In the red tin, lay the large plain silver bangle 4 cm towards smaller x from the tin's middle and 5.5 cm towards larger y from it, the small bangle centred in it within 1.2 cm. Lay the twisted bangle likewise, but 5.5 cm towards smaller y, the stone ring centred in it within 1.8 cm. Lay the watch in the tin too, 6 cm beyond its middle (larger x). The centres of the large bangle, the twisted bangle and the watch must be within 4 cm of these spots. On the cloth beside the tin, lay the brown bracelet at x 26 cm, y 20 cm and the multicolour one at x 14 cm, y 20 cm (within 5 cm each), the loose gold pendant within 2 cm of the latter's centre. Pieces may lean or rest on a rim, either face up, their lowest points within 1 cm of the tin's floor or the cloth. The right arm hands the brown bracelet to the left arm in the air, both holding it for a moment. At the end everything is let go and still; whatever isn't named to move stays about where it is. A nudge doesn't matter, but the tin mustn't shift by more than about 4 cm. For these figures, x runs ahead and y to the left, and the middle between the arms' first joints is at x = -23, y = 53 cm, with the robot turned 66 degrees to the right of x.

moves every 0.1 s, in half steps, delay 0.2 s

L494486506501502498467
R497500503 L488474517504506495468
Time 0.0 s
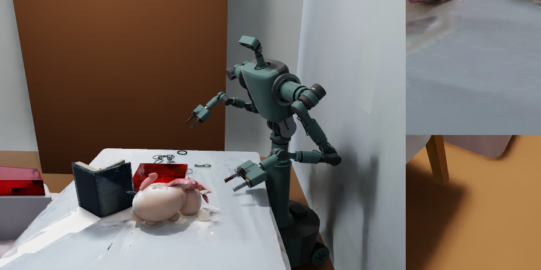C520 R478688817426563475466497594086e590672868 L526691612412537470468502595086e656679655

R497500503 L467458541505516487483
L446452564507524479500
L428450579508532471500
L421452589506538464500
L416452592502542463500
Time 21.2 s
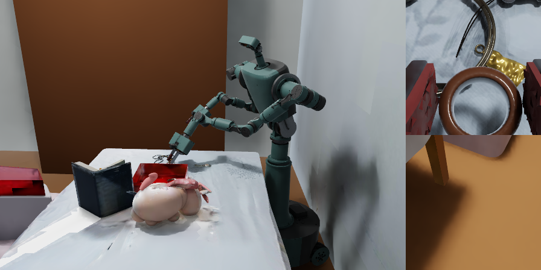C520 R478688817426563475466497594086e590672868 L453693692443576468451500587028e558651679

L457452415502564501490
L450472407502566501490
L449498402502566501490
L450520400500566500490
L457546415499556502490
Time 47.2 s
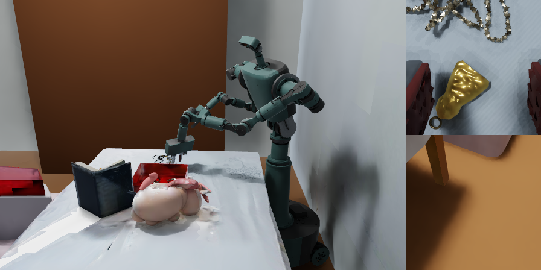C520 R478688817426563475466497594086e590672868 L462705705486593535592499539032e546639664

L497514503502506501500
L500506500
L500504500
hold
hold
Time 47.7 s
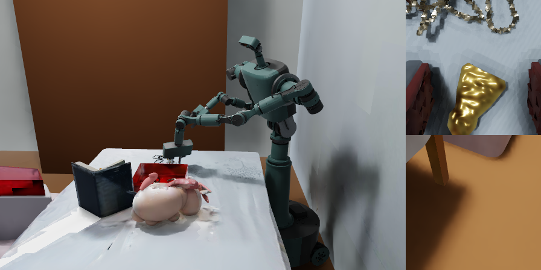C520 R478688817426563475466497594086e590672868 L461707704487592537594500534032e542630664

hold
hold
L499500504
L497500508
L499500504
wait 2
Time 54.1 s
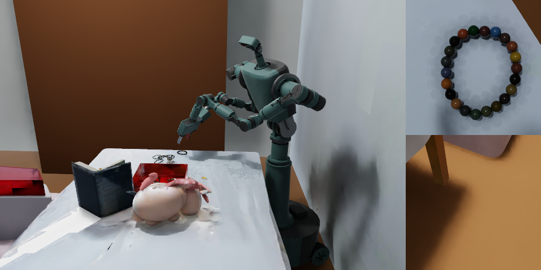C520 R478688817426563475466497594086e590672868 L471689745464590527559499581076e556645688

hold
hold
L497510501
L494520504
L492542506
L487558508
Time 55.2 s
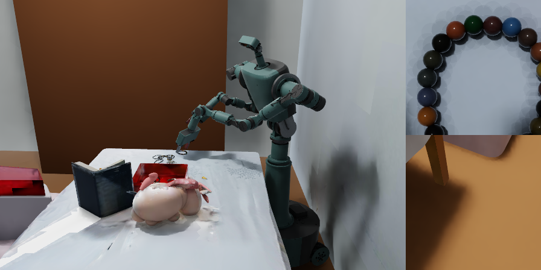C520 R478688817426563475466497594086e590672868 L468705746464590526559500581076e555644687

L500508500e492496491
hold
hold
hold
hold
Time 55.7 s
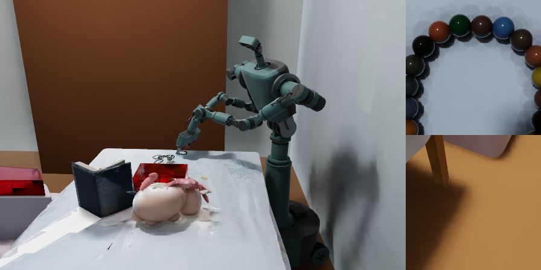C520 R478688817426563475466497594086e590672868 L468706747464590526559500581076e555644686

L500500500500500500460
L500500500500500500460
L500500500500500500460
L501500498500500500460
L500500500500500500460
L500502500500500500460
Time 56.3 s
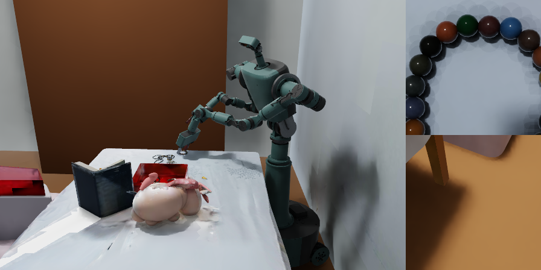C520 R478688817426563475466497594086e590672868 L468706747464589526559500581060e555644686

L501482498
L501464498
L513456462500496500490
L527454427500494500490
L539472399499490497490
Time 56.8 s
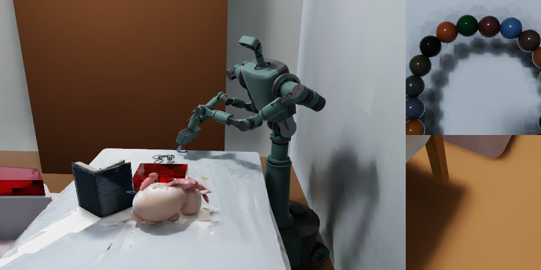C520 R478688817426563475466497594086e590672868 L468698744463589526558500581060e556648683

L544478384501484498490
L546482378500482500490
L546488378498482499490
L545492380499482497490e545548461
L546494378500482500490e547544461
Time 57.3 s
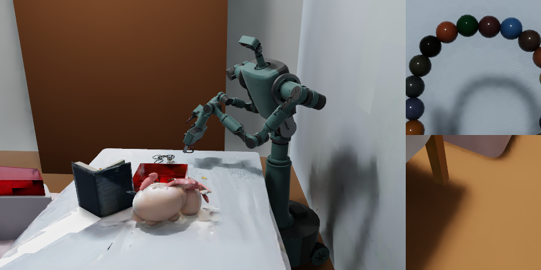C520 R478688817426563475466497594086e590672868 L480692713460590521546500589060e565664669

L546498378500482500490
L547498376500482500490
L546502378500482500490
L545508380500484500490
L539516399498490499490
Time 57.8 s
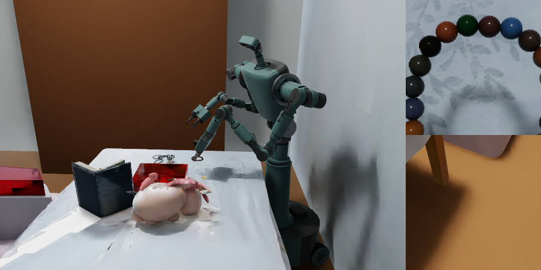C520 R478688817426563475466497594086e590672868 L492690679457589514529499596060e576674656

L530520419498492499490
L517526455
L508532482
L504524493
L503516499
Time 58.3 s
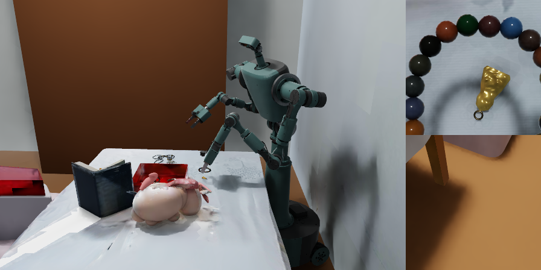C520 R478688817426563475466497594086e590672868 L498696661457590510523500597060e585679647

L500508500
hold
hold
hold
L502514501
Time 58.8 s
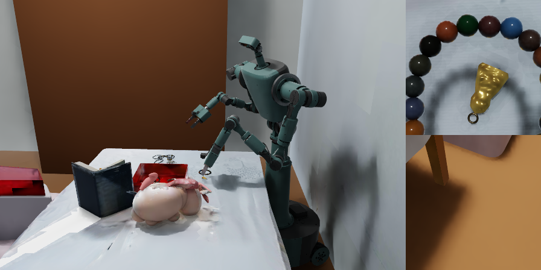C520 R478688817426563475466497594086e590672868 L499698662457590510523500597060e588680647

L502530501
L502534501
L501532503
L501522503
L502512501
L500504500
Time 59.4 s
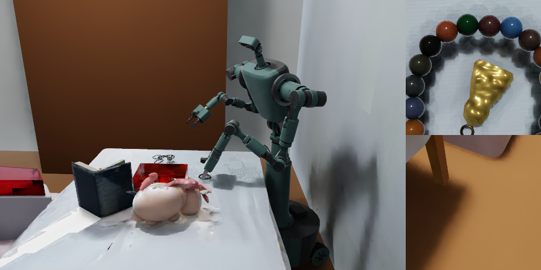C520 R478688817426563475466497594086e590672868 L499706662457590510523500597060e591681647

hold
hold
hold
R493498483500498500472 L500498500503500499514
R488496466500498500472 L501496498503500499512
R476494435499496502487e428526494 L500498500500500500507
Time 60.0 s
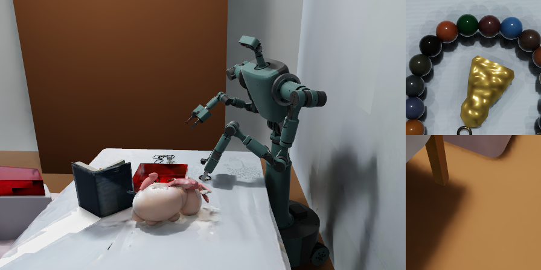C520 R477688816426563476466497594072e586674866 L499706662457590511523499597064e591681647

R465492410499492504500e400530491
R460488395498488506500 L500494500
R457488384497486503500 L500488500
R454488381497484503500e387520455 L500482500
R455488379498484506500e387508465 L500478500
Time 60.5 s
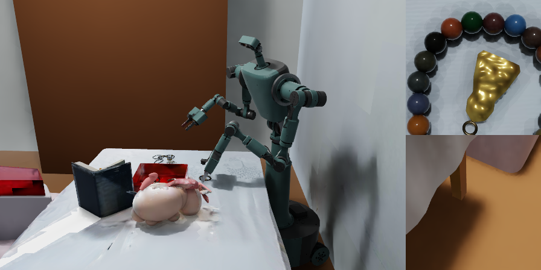C520 R468686792427561469459498591060e566681858 L499706661458590510523499597072e591681647

R454490383497484508500 L500474500
R454490381496482505500 L500472500500504500500
R457492379496482505500e412490449 L502466501501510498500
R457492379496482505500e414482454 L503462503501512498500
R456494381496482505500 L503462503500514500500
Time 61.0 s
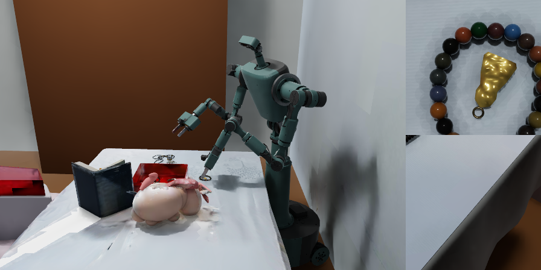C520 R457685759431557455445499583060e541682843 L500699661459590512527500596072e587679646

R455492379494482504500 L505462504499516497500
R457496378497482503500 L507464504499516497500
R457496379497484503500e434464435 L507466504500514500500
R456500381495486502500e442460434 L507472504501512498500
R456504383497488503500 L505474504501510498500
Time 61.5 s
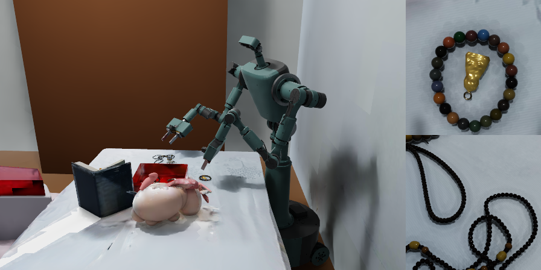C520 R444684726438553442432499573060e524675827 L501689663462591517540500592072e580676644

R466510402497490503500 L505476504500508500500
R474514421497492501500 L505480504500506500500
R485522457 L504486501
R494528485 L504488501500504500500
R499524496 L503490503
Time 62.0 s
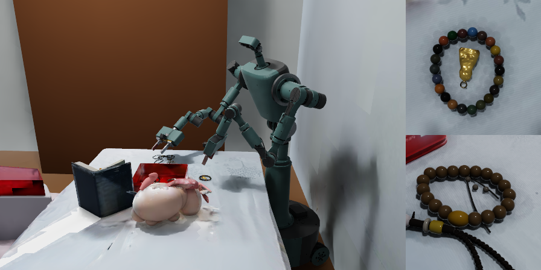C520 R436689703442551436426500567060e515667813 L503684663464591519546500589072e577674643

R500516500 L501492503
R500506500
hold
hold
hold
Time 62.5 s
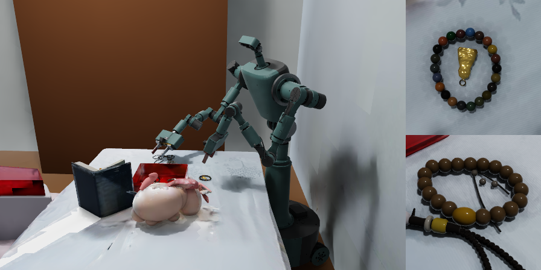C520 R436692703442551436426500567060e515667810 L503682663464591519547500588072e576673643

R493506489499500502526
R484512480499500502526
R469524460497500503512
R456532443494500504500
R466536450496498505500
R476538464
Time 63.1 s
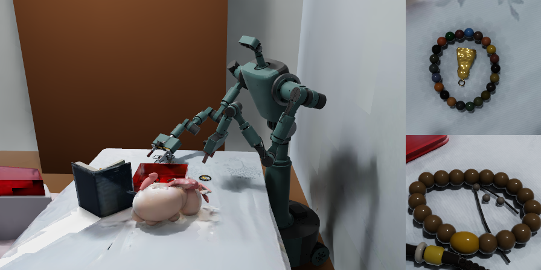C520 R429698695441548435426500568086e515663803 L503682664464591519547500588072e576673643

R488534481
R498526493
R500518500
R501510498
R501504498
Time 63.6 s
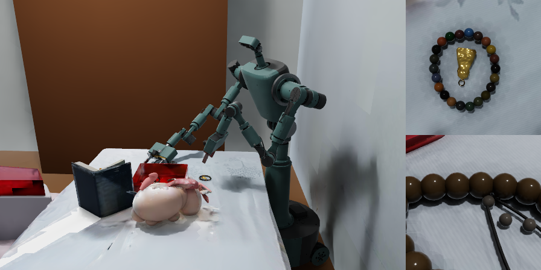C520 R426706690441547434426499567086e516657793 L503682664464591519547500588072e576673643

hold
hold
hold
R500500500497500501460 L500500500500500500475
R500500500497500501460 L500500500500500500475
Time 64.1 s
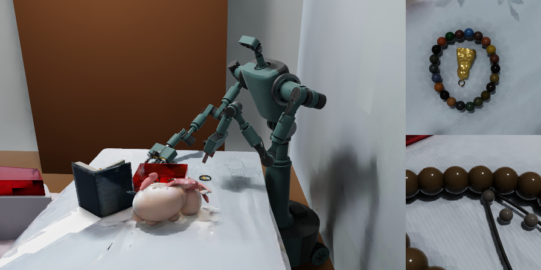C520 R426706690440546434426499567086e516657792 L503682664464591519547500588072e576673643

R500500500500500500460 L500500500500500500490
R500500500500500500460
R500500500500500500460
hold
hold
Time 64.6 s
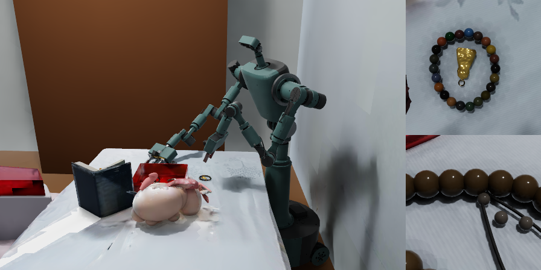C520 R426706690440545434426500567070e516657792 L503682664464591519547500588048e575673643

R500484500 L494492506
R500470500 L487484514502504501500
R526454505500494500490 L472468533504510506500
R552438509500488500490 L460456548505514510500
R581440515499480497490 L449444561508520513500
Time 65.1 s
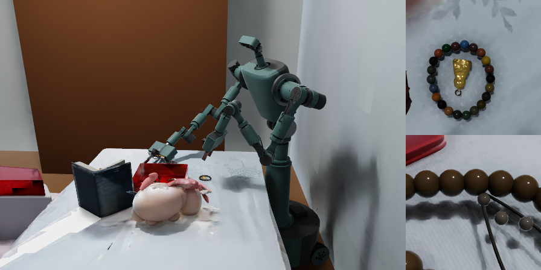C520 R428699690441545433424498565070e515659798 L500678667463590522550499587048e572670644

R602446518501472498490 L440438570511524517500
R610454519501470498490 L440442570511522517500
R611462521501468498490 L443450567510522514500
R616468521500468500490 L457476553508516509500
R616472519500470500490e468490567 L467496540507508504500
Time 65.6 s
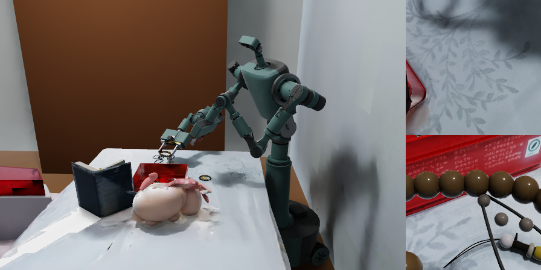C520 R455684694460546420410500544070e511666817 L485664685458582538567500574048e563663649

R603486514501478498490e471486554 L482512521
R581500517502484501490 L496522505
R554510508500488500490 L500518500
R528524505502494501490 L500512500
R514516503e493494508 L500506500
